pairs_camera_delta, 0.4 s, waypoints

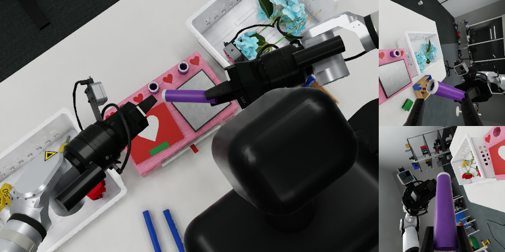R 50 -59 996, -92 35 18, 31 34 89, 28. L -93 -41 982, 62 -61 50, 45 -25 -86, 48. Camera 1354, 0 -19 -98

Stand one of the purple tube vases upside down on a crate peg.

R: position x=+54 y=-28 z=+102 rotation rx=-6.3 ry=+23.3 rz=+9.3 grip=-28 | L: position x=+0 y=+0 z=+0 grip=+1
